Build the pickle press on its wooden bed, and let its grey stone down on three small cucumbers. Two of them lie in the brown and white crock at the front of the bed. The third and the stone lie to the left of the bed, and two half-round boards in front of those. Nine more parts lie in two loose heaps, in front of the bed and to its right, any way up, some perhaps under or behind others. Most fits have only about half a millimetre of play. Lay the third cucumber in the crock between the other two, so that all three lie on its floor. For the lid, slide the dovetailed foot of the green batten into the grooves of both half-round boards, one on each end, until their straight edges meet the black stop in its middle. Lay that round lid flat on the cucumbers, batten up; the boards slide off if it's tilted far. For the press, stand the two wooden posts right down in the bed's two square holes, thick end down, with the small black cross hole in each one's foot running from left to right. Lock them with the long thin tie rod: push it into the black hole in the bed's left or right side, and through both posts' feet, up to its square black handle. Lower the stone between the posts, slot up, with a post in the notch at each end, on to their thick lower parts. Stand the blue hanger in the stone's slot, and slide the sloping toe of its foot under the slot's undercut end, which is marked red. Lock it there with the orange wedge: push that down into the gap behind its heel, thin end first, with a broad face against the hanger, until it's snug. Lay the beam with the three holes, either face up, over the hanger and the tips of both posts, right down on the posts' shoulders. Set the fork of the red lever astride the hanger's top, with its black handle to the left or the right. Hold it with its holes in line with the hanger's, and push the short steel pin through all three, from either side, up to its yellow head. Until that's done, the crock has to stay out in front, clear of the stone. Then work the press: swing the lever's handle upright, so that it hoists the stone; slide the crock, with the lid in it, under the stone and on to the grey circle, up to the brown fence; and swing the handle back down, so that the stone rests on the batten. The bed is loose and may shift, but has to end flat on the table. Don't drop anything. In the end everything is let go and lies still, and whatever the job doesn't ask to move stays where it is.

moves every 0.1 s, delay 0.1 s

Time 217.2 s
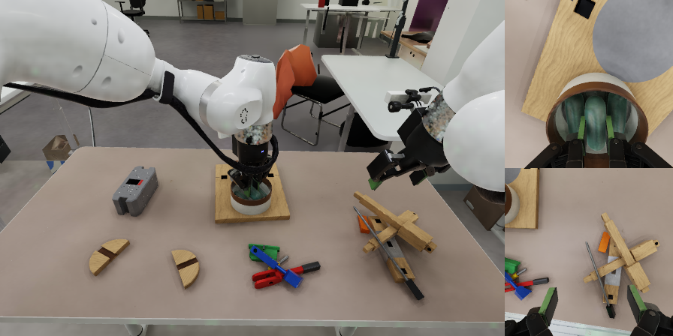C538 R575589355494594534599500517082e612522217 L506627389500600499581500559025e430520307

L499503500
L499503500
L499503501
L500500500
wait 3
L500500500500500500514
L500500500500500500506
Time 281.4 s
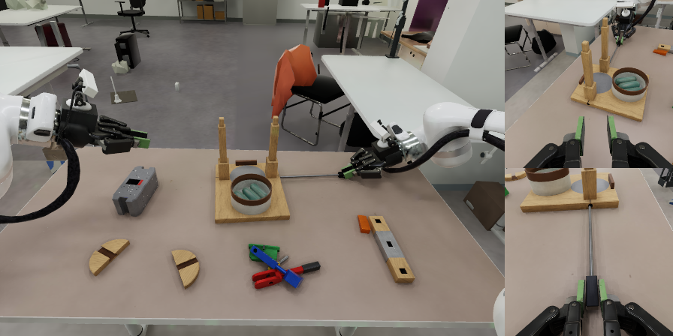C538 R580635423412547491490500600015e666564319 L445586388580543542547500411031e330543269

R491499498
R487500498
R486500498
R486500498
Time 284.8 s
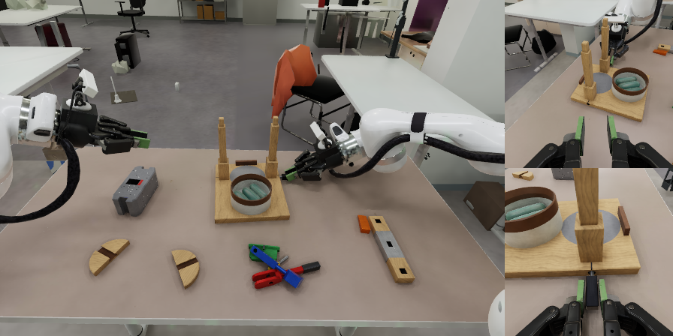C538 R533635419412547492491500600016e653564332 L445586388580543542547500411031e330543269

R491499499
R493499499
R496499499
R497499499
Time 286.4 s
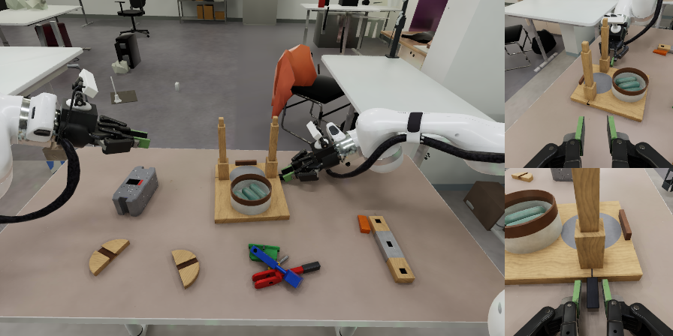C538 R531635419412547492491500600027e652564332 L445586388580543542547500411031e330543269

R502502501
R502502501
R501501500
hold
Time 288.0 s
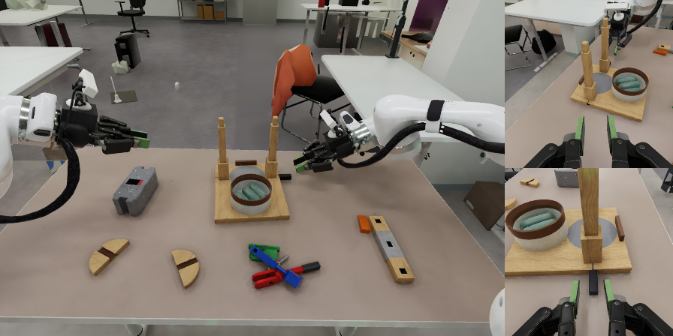C538 R540626419412547491490500600029e656560328 L445586388580543542547500411031e330543269

hold
hold
hold
R507490492500504500500 L499503500501505503540
R514480484500508500500 L498505501503509505540
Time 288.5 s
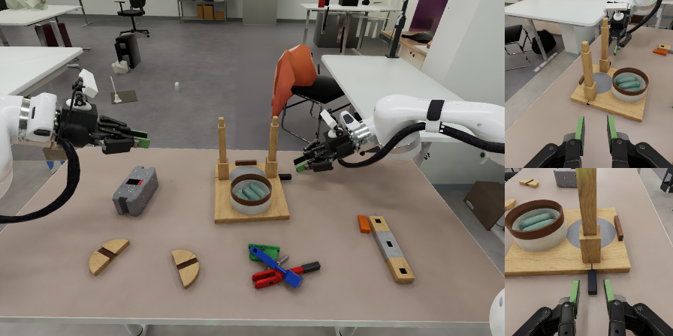C538 R540625420412547492491500600029e657559326 L445586388580544541545501411033e329544269

R520473476501511500500 L496505503503511505540
R514482481501507500500 L497503502502507502539
R511485485500507501500 L498504501502507503530
R511481486500509501500 L497505500503509504522
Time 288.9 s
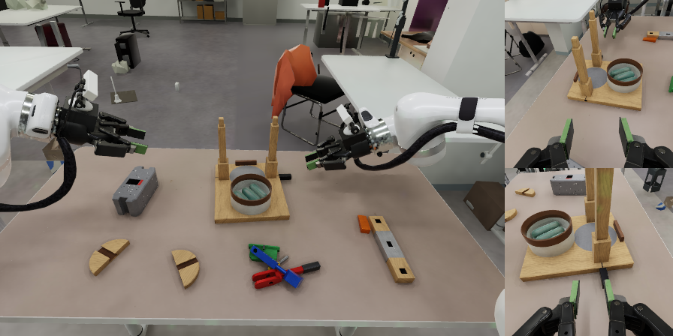C538 R547617412411546504504500600029e665551312 L443588389582548532533508406068e328547272

R518474479501510500500 L496506501502511505513
R515483481500507500500 L497503502502507503505
R513483485500507501500 L498504502502507503500
R511480486500508501500 L498505500503509504500
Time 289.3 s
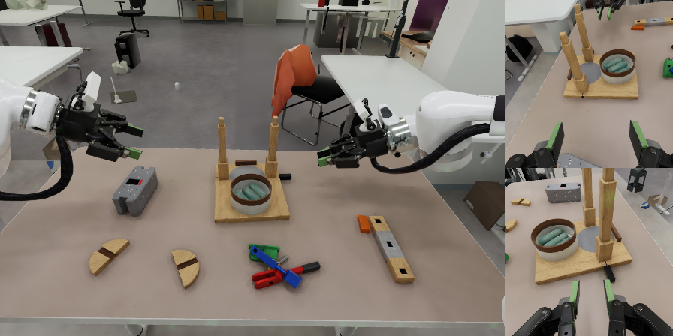C538 R552609406412546514515500599029e669546301 L442590389582551524521512403081e327548275

R516474478500510500500 L496506502503511505500
R515484482500507499500 L497503503502507503500
R512485485501507500500 L498504502502507503500
R511480486500509501500 L497506500504509504500
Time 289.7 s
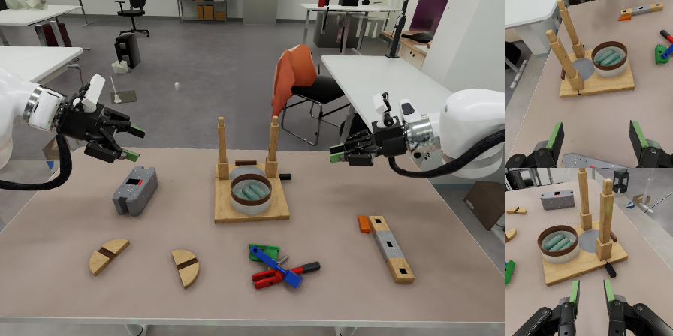C538 R558600399414545525528500596029e672541285 L441593390582556515507518402081e327549279

R517474479500510501500 L496506501503510505500
R515484481500506500500 L497503502502507503500
R513484485500507500500 L498503502502507503500
R510479485500508501500 L496506501503509504500
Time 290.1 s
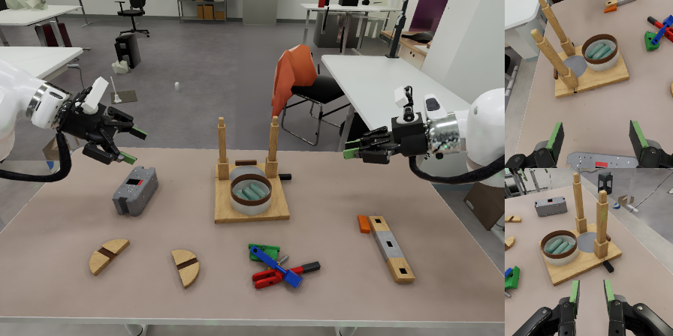C538 R564593393417544534538500593029e672539272 L440595390580559509495521402081e327550282

R516475479501510500500 L496507502503511505500
R515485481500507500500 L497504503502507503500
R505494492 L497505502503509504500
R497500501 L494509501505514507500
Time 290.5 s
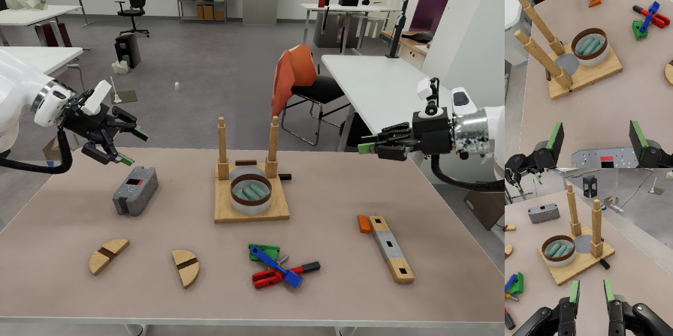C538 R569585386421544543548500588029e671537258 L439597391577564501481525405081e328550288

R497499503 L493510503504517509500
L495509506505517509500
L495510504505516508500
L492510503505516508500
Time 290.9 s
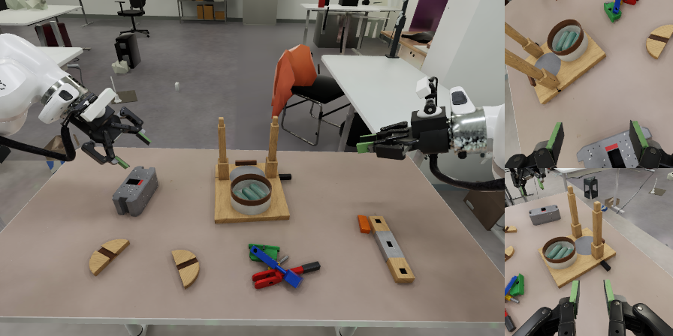C538 R568585387421543543547500588029e671538259 L437602392566574488452529417081e332549296

L491510503505516508500
L494509504505516508500
L495509504505516508500
L493510504505517508500
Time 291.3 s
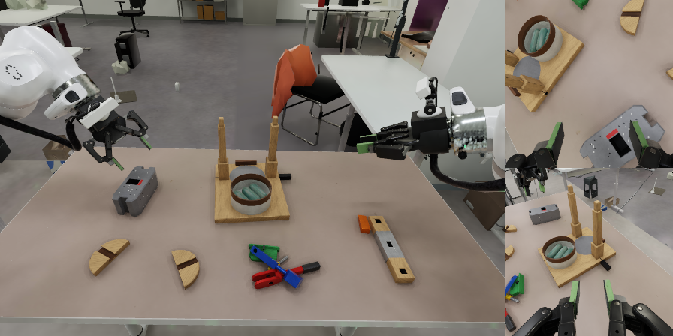C538 R568585387421544543547500588029e671537259 L434606392553582479431528434081e336547303

L492509504505517508500
L493509504505516508500
L493509504505516508500
L493510503505516509500
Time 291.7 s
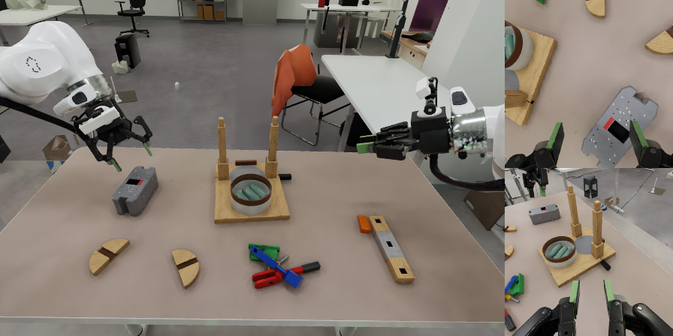C538 R568585387421544543547500588029e671537259 L432610394540588475415525453081e341545309

L493510504505516508500
L493509504505516508500
L492509504505516508500
L493509504506516508500
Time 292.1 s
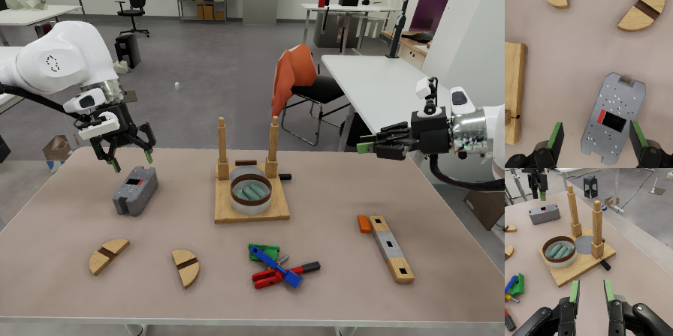C538 R568585387421544543547500588029e671537259 L429614395520595474403515481081e346543314

L495508503505515508500
L494508502504512506500
L495506502503510505500
L494506502503510505500
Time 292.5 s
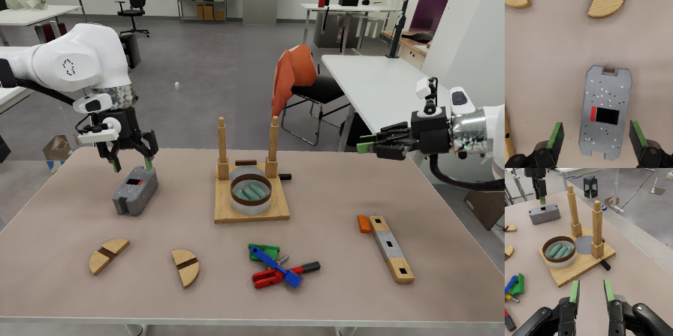C538 R568585387421544543547500588029e671537259 L427617396508597478400508499081e349541316

L495506502504510505500
L497506502504510505500
L497504501502506503500
L498502501
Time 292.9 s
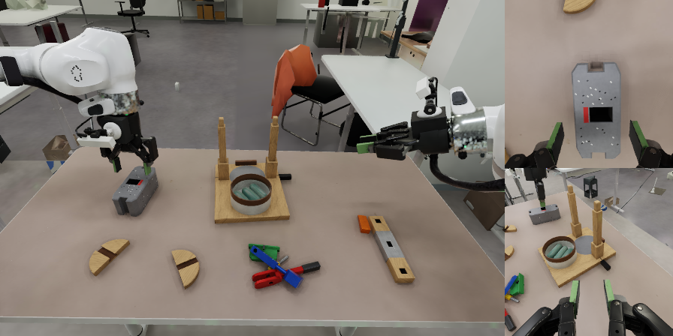C538 R568585387421544543547500588029e671537259 L426620397498598482401501514081e351540317

hold
hold
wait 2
L500509499
L500519498
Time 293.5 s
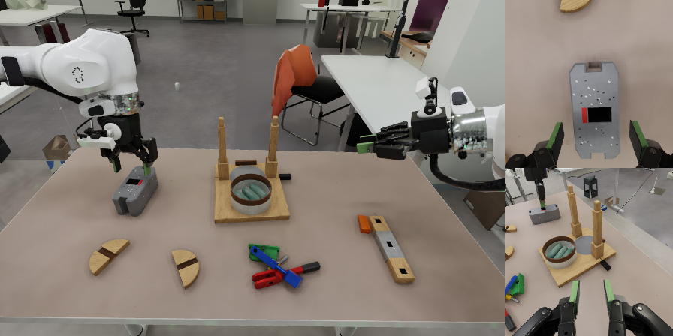C538 R568585387421544543547500588029e671537259 L425620397498598482401500514081e351540317

L501526498
L501525498
L500518499
L501514499
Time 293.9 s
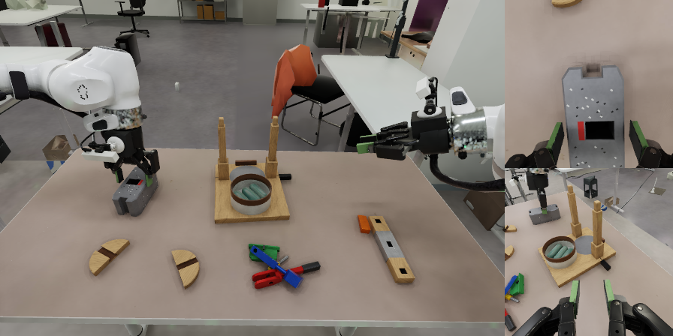C538 R568585387421544543547500588029e671537259 L425630396498598482401500514081e350542318

L501507500
L501503500
L501500500501500500460
L501500500501500500460
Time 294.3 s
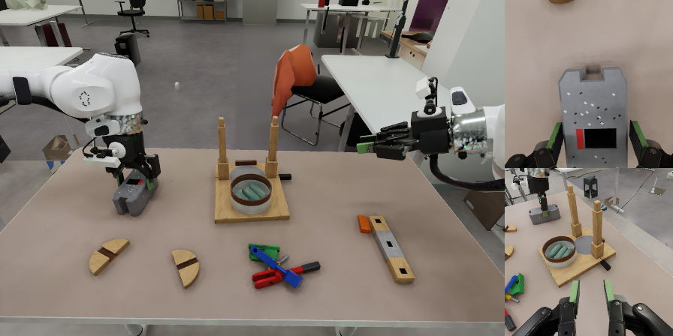C538 R568585387421544543547500588029e671537259 L425632396498598482401500514078e350543318

L501500499500500500460
L500500499500500500460
L500500499500500500460
L500500499500500500460
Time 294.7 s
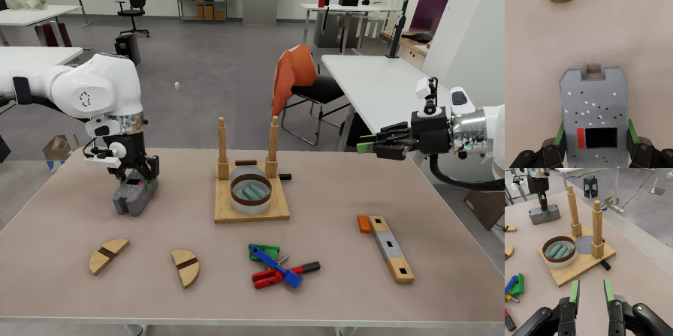C538 R568585387421544543547500588029e671537259 L425632396498598483401500514070e350543318

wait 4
L500491500
L500483500
L500472501
L499466503
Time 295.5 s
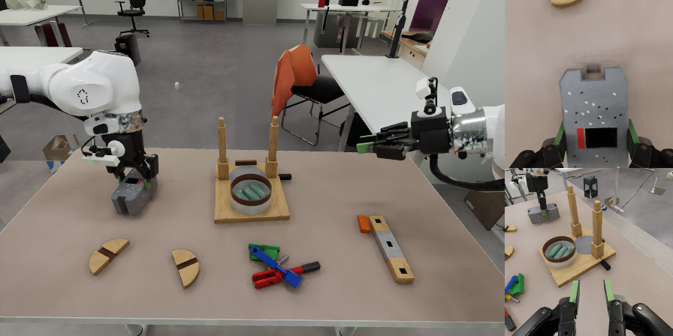C538 R568585387421544543547500588029e671537259 L425628395498598483401500514070e350542317

L499478502
L500491502
L501499501
L502497503
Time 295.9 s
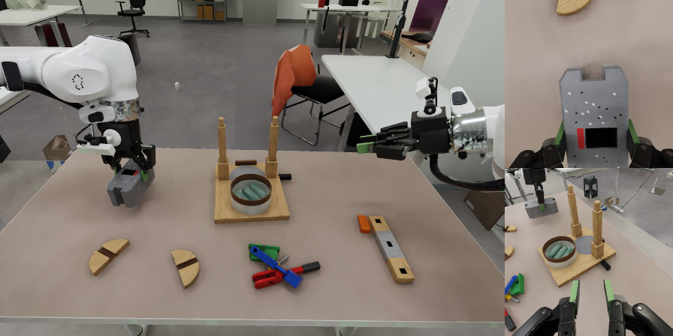C538 R568585387421544543547500588029e671537259 L425623395497598482401500514070e350540316

L502495503
L501495503
L500496502
L500498501
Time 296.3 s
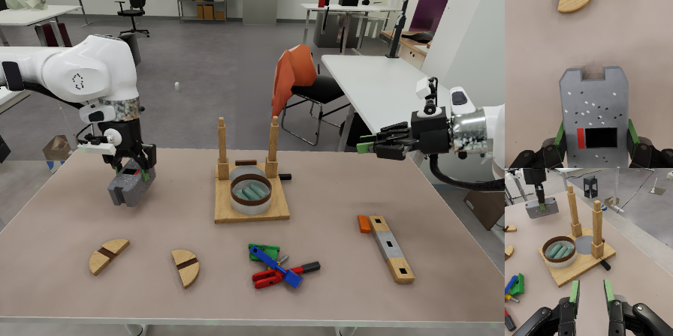C538 R568585387421544543547500588029e671537259 L425622396498598483401500514070e351540316

hold
hold
hold
hold
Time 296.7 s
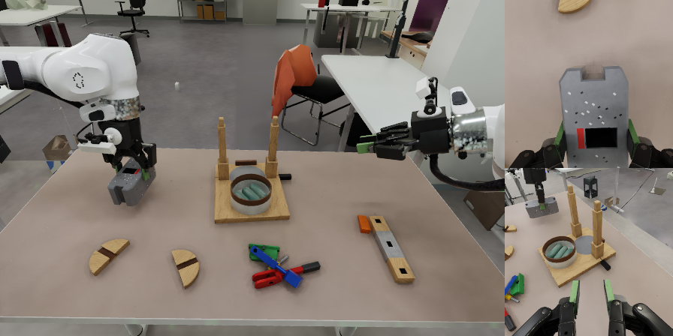C538 R568585387421544543547500588029e671537259 L425622396498598483401500514070e351539315

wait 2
L498480496504492500490
L497459492507485499490
L495446488510483500490
L494451487509483500490
L498455490509483499490
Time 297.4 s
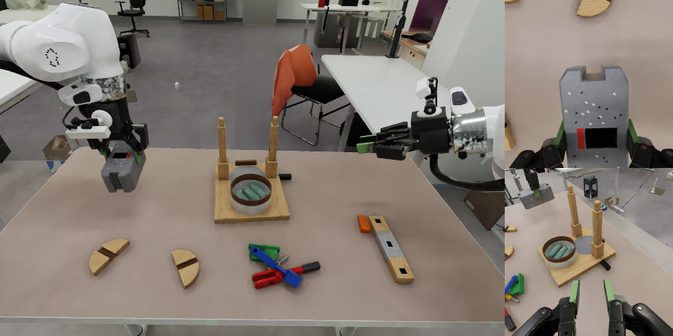C538 R568585387421544543547500588029e671537259 L424603393500600494401500489070e349532303

L497453491509483499490
L495452490509483500490
L497452489509483500490
L498455491509483499490
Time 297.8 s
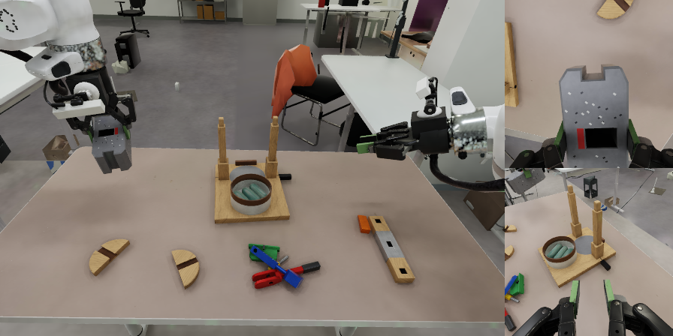C538 R568585387421544543547500588029e671537259 L423583389501600508407504465070e348526290

L497457493509484499490
L505470497508485499490
L511481501507485499490
L518490505507485498490
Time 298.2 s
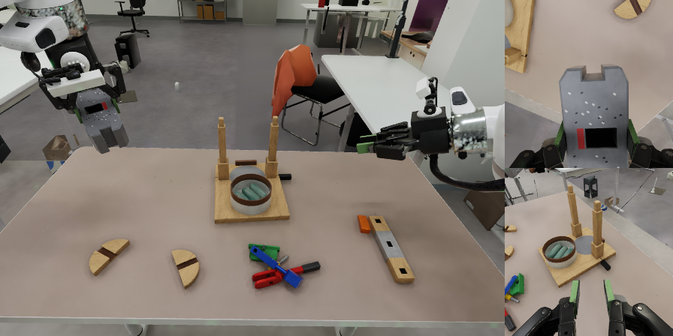C538 R568585387421544543547500588029e671537259 L425570387499598518417510445070e350522282

L518490506507486497490
L515489506507486497490
L515490506507486498490
L518491506507486498490
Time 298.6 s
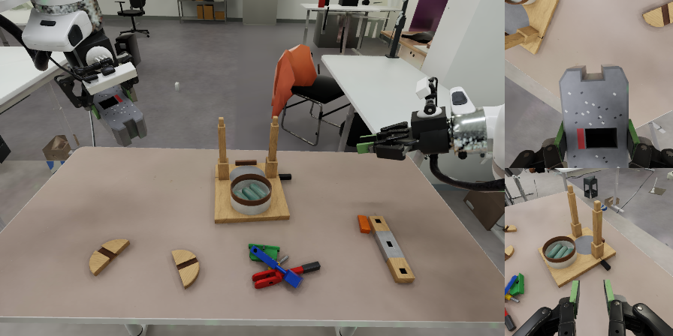C538 R568585387421544543547500588029e671537259 L432566388498596527431518430070e356518281

L519491507507485498490
L524495511504486496490
L529498513501486495490
L519499511500492497490
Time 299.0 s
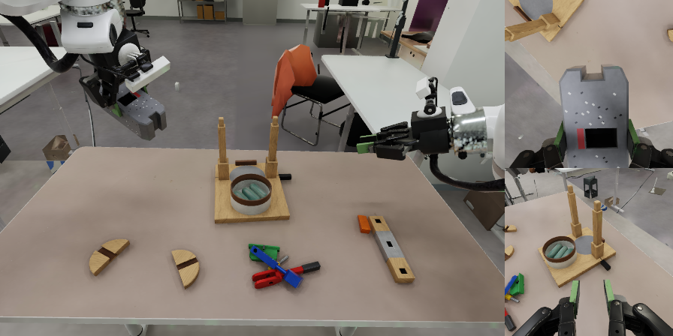C538 R568585387421544543547500588029e671537259 L443566391496595530449524417070e364513281

L519498511500493497490
L522499512499489494490
L521500513499492496490
L524501513499492497490
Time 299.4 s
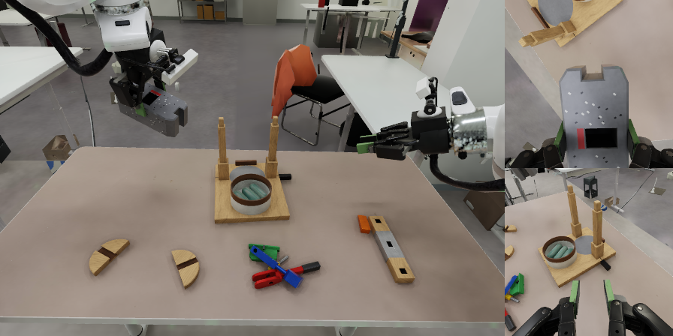C538 R568585387421544543547500588029e671537259 L453567394497596528460524412070e376509285

L525499514499489495490
L520498515499492495490
L523500515498493497490
L526500516496492495490
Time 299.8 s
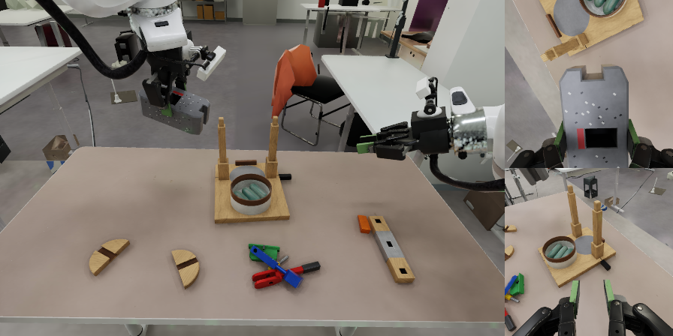C538 R568585387421544543547500588029e671537259 L462568397499597524471523407070e389507287

L529500521495491495490
L518499514498495497490
L516498514497496496490
L518498516495493494490
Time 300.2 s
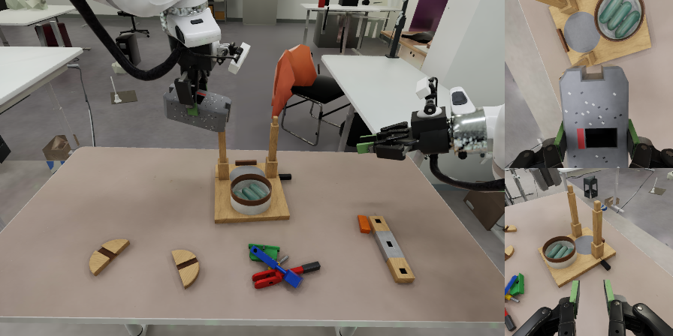C538 R568585387421544543547500588029e671537259 L474570401502598518481518403070e409507289

L527499522495492495490
L523500514498495499490
L518497512496495496490
L514493517495493494490
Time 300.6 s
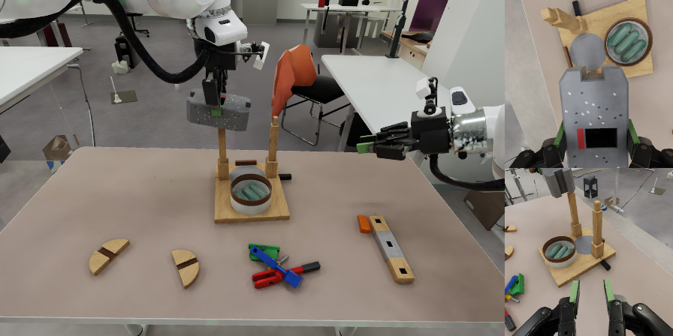C538 R568585387421544543547500588029e671537259 L486573406506599511491512401070e430513291

L522497522495493495490
L522500515497495498490
L514494511497495497490
L506489511498494496490
